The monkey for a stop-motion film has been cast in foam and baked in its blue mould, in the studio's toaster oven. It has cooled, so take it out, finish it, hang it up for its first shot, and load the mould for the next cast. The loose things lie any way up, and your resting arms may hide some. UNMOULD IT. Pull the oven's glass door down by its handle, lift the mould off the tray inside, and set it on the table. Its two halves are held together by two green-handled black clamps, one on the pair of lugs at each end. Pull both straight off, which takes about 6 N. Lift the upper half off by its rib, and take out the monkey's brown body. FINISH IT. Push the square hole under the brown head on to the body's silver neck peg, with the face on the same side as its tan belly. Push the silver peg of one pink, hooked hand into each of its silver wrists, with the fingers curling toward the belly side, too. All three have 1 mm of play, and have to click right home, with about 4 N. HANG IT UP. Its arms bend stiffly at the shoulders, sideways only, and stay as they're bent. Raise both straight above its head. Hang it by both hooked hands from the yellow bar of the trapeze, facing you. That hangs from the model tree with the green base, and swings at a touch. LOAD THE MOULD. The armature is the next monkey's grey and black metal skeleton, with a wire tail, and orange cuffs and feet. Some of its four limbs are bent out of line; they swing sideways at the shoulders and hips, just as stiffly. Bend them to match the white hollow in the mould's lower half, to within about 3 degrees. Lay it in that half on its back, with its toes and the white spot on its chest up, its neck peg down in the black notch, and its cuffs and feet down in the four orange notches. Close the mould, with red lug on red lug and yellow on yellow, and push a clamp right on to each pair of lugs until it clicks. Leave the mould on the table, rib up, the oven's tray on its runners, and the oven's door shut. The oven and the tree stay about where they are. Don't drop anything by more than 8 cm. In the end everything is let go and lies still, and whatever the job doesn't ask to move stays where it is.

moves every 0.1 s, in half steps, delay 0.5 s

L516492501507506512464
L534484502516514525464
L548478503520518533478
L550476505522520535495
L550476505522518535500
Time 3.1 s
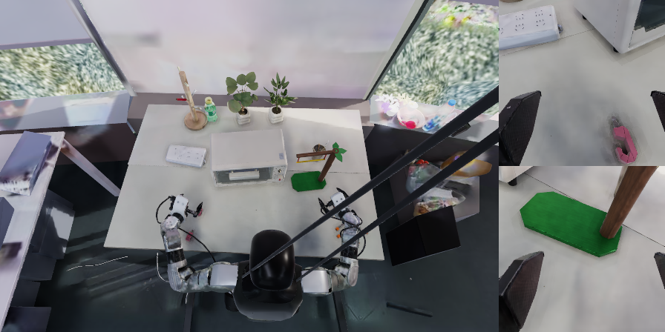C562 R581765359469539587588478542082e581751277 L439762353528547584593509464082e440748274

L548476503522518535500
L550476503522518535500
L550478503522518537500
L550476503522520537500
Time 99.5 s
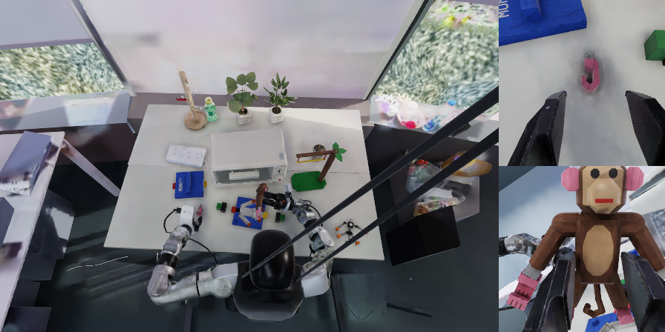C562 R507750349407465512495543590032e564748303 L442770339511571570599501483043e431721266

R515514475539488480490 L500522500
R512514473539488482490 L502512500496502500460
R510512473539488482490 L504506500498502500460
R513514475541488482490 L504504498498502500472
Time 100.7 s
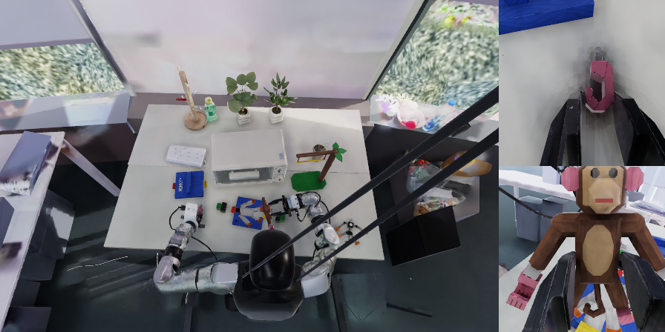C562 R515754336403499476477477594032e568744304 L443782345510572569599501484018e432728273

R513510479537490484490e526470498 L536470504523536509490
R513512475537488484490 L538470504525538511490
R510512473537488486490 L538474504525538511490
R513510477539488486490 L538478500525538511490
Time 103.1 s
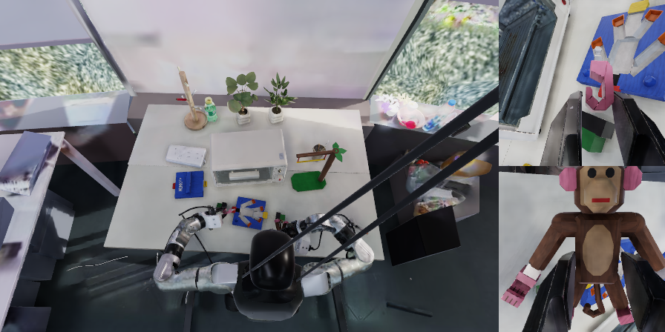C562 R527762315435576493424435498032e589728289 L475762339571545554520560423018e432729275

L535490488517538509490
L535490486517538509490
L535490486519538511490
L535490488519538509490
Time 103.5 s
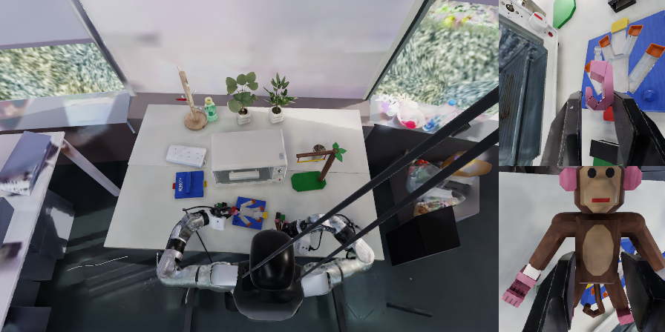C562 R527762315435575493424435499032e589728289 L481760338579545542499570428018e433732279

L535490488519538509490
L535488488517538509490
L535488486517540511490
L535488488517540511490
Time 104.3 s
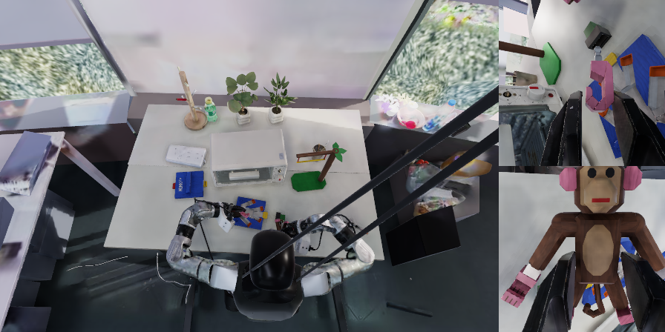C562 R527762315435575494424434500032e589728289 L493756335586550514461581456018e438736292

L523492491510526505490
L521492491508524504490
L523488491508524504490
L525484490510526501490
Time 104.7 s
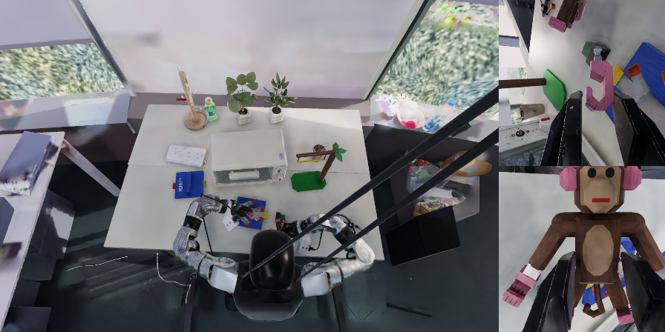C562 R527762315435575494424434500032e589728289 L499754333584555501447581476018e443736300

L518488493506516500490
L516488493506516500490
L518486493508518500490e511476519
L522484493508520502490e513472521
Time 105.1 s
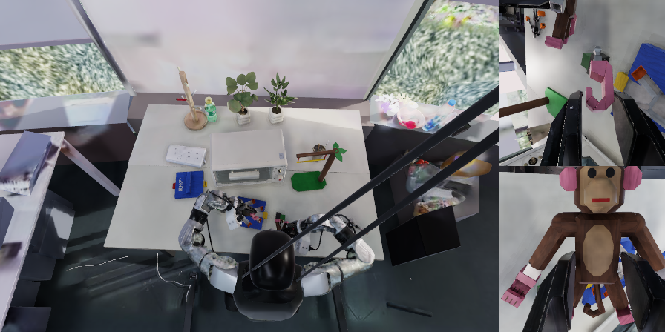C562 R527762315435575494424434500032e589728289 L503753332579561492439579492018e447735305

L520488493508520502490
L516492493504516502490
L512492495502510500490
L508490496
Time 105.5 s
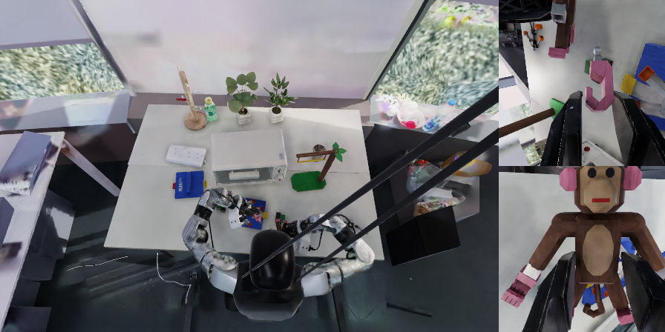C562 R527762315435575494424434500032e589728289 L505752332576563487437577502018e450734309

L508488496502504496490
L508488498502504494490
L508488498502504494490
L506488498
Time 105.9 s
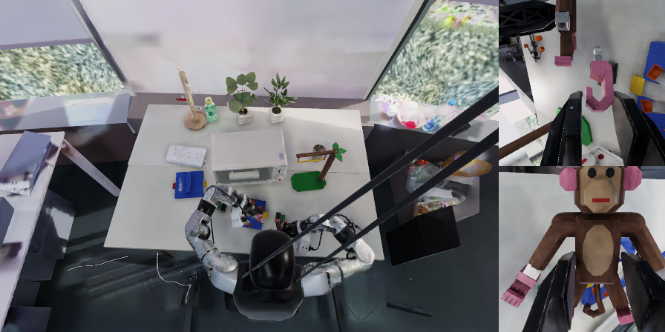C562 R527762315435575494424434500032e589728289 L507752331573566483435575511018e452731312

L506492500
L504494500
hold
hold
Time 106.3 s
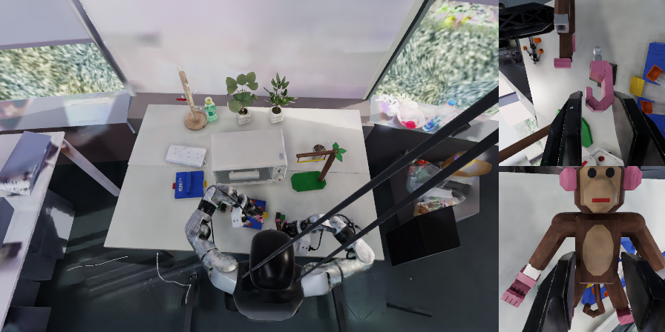C562 R527762315435575494424434500032e589728289 L508752331573566482435575512018e452731312

hold
hold
L510496495498498500490
L519492491
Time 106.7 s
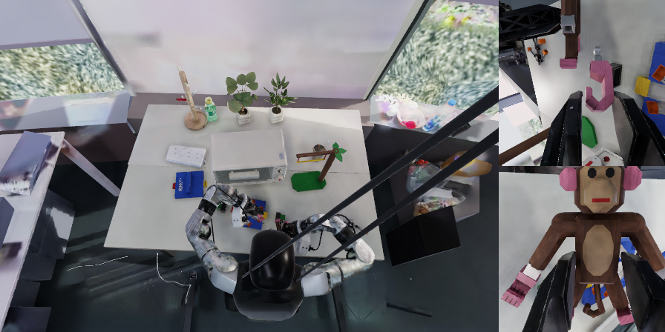C562 R527762315435575494424434500032e589728289 L508751331574565482436576513018e452731312

L523492489498496500490
L517496491
L516498493
L508502496
L508504494498498500490
L510506491
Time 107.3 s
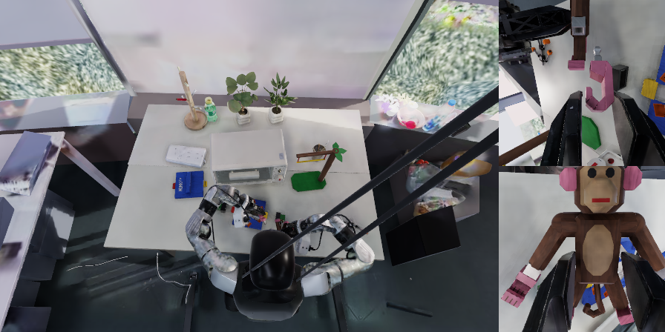C562 R527762315435575494424434500032e589728289 L510749330575564481437577512018e453731312

L509508489
L508508492
L504506496
L500506498
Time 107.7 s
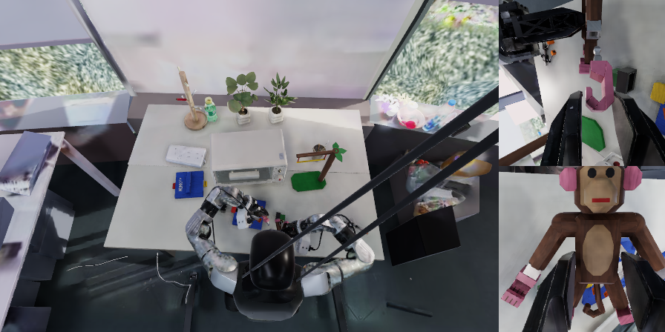C562 R527762315435575494424434500032e589728289 L513748329575563482437577511018e452731312

L500506500
L500506500
L498506500
L498504500
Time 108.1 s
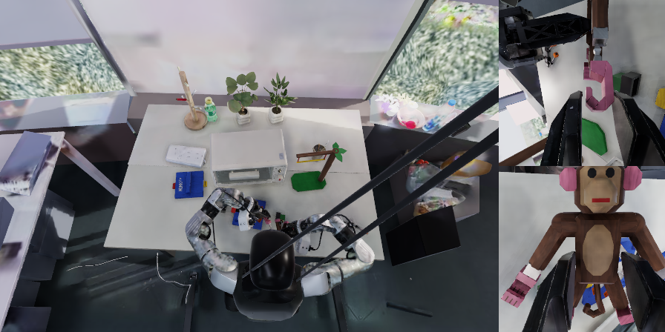C562 R527762315435575494424434500032e589728289 L515748327576563482438578510018e452731312

hold
hold
hold
L500502498
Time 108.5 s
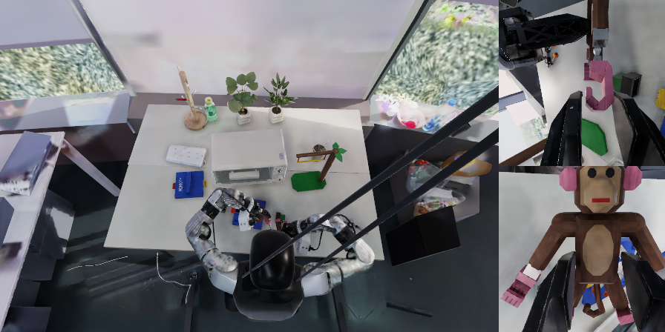C562 R527762315435575494424434500032e589728289 L515748327576563482438578510018e452732312

L502504496
L504506492
L505506490
L505508488
L505508488
L505506488
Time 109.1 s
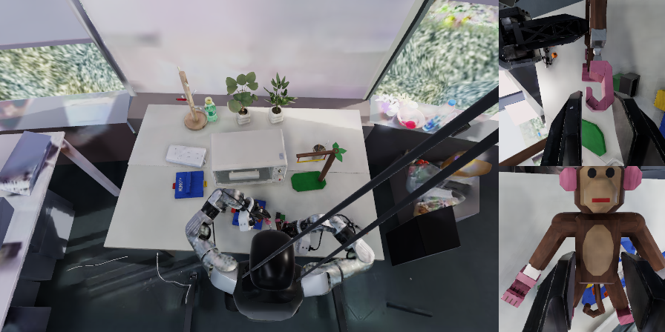C562 R527762315435575494424434500032e589728289 L515749327575563482437577510018e452732312

L505506488
L505506486
L507508484
R498498504 L505506488
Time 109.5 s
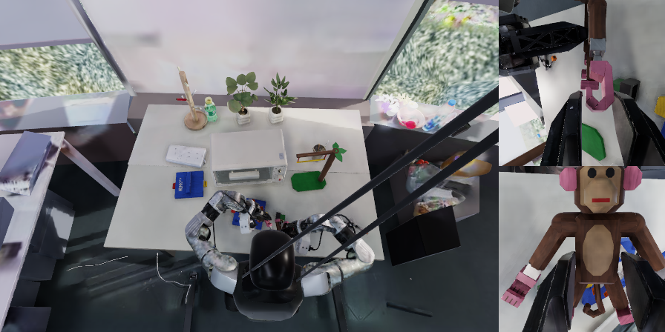C562 R527762315435575494425434500032e589728289 L516750325575563482437577510018e452733311

R498496504 L503504490
L502502494
L502502494
L502502494
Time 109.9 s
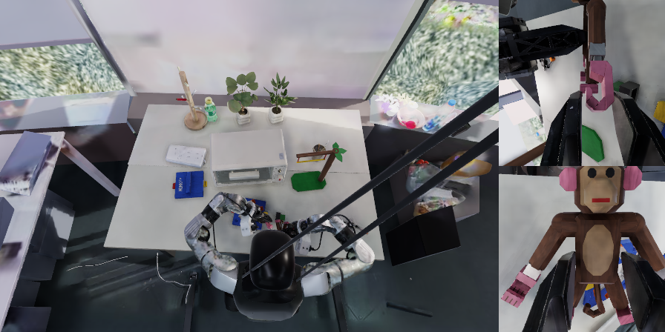C562 R528762315435576493424435499032e589728289 L516751324575564483437577510018e451734310

L502502494
L502502494
L502502494
L502502494
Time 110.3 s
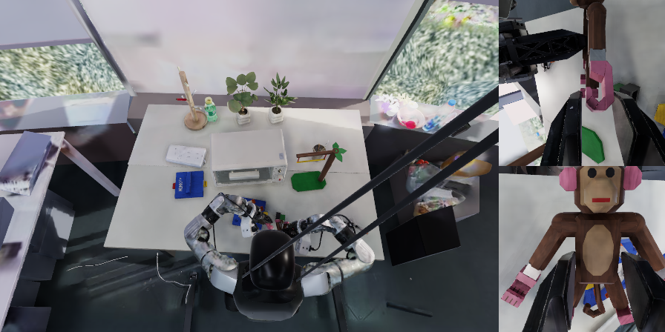C562 R528762315435576493424435500032e589728289 L517752323575564483437577510018e451734310

L502502496
L502502496
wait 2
L502500498500502502514
L502500498500500502513
L500500498500500502510
R507512488500494494490 L497496510
R505512490500496494490 L497496510
R504510492 L496496508
R504506496 L498498506
R502504498 L482482507
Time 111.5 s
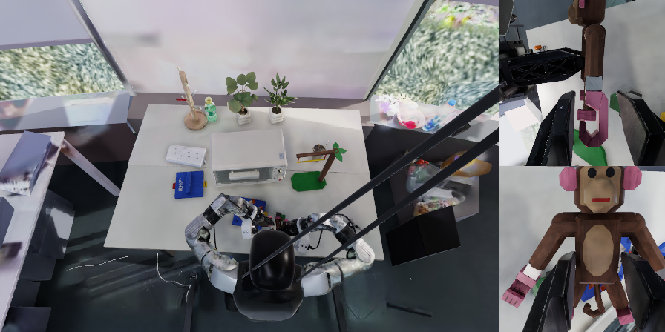C562 R527760317433574496426433502032e589728289 L517752321575563480437577512029e451735310

L467470512
L475472514490498495470
L491484515479496489470
R500490496497508512490 L513506515471492486484
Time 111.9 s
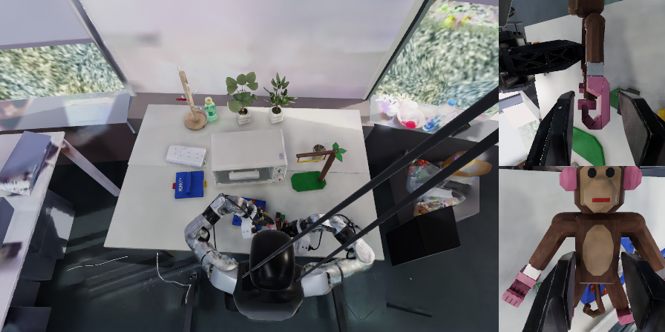C562 R527761315434575495425434500032e589728289 L517752321575564482437577510030e451735310

R499478490493516524490 L527522512467492488500
R497466490492520535490 L535530512465490488500
R490456493494520538490 L535534514463490488500
R492458492494520538490 L537532514463490486500
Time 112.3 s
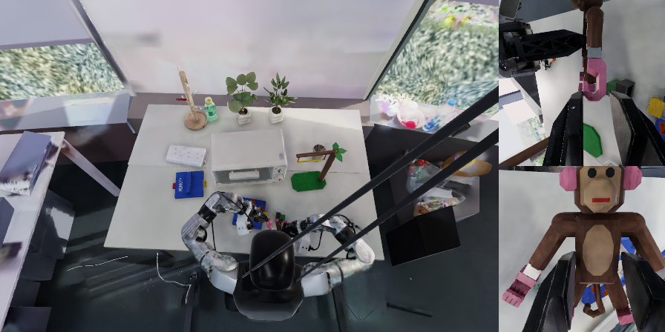C562 R527762315435575494424434500032e589728288 L513748324576563482438578507008e449732309

R493458490494522536490 L535530514463490488500
R494456492494522536490 L535532514463490488500
R494456492496522536490 L535532514463490488500
R494456494496522538490 L523522509477494491500
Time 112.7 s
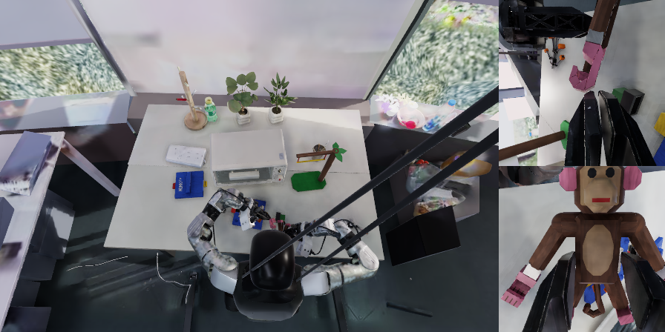C562 R528759313425566497434426511032e591727283 L517751327582552475444582488000e454736311

R496456494496522536490 L506512504490496499500
R496458496496522534490 L500506496
R498460494496520534490 L502504494
R498466502496520538490 L504502494
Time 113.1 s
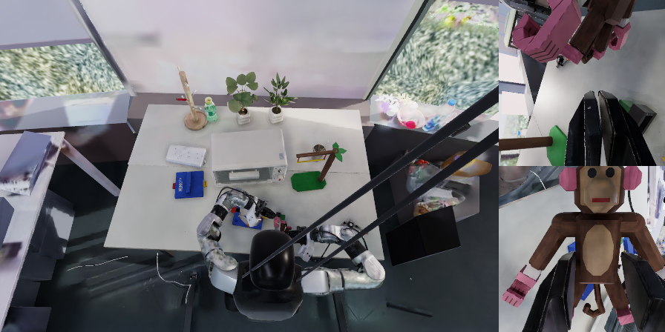C562 R528754311413550506453415524032e593725274 L524756330587539470453581466000e461741313

R502474508496520538490 L502504494
R507488518494518538490 L502502496
R511504523492516537490 L502502496
R514514529492514539490
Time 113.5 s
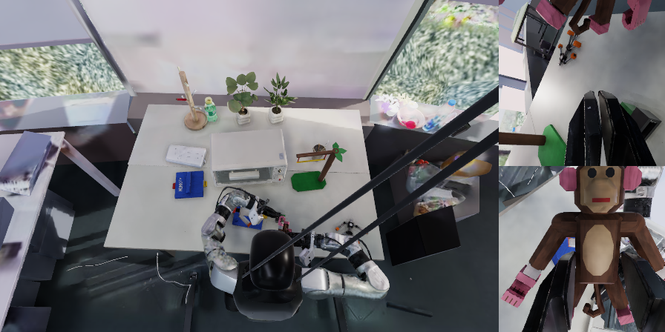C562 R528749309407532517475409534032e593725267 L526758331589534471456580459000e464743313

R516522531490514539490
R516526531490512537490
R514524525492510531490
R511520519493506524490
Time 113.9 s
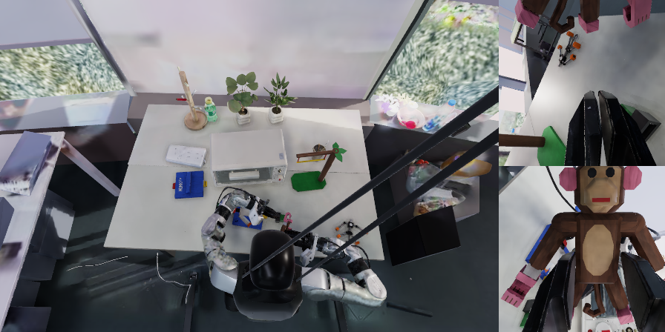C562 R529745312405510529501407537032e592731262 L526758330589534470455579459000e464743313

R506512508495504514490
R504508506497502514490
R502504506497502514490
R502508508497502516490
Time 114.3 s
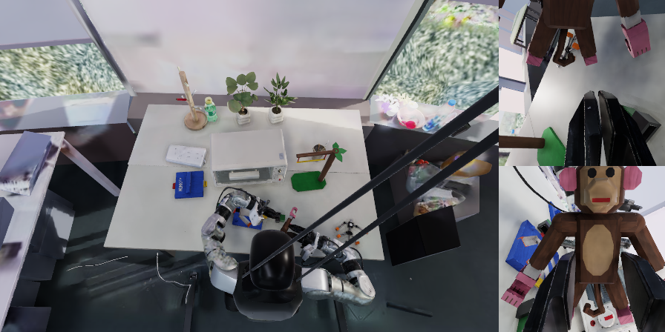C562 R531747318407492537523411539032e588741263 L526758330589535470455580459000e464743313

R504506508497502514490
R504506508499504514490
R502506508499502514490
R500504504499500510490
